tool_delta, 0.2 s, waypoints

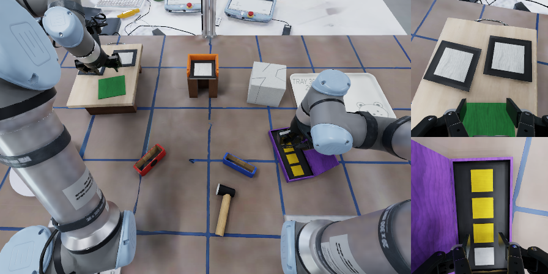R 297 687 358, 0 100 0, -98 0 -18, 46. L -374 570 611, -11 88 45, 97 0 24, 62. Camera 725, -1 87 49, 100 1 0

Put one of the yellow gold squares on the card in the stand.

R501500506500500500499 L500500500500500500499
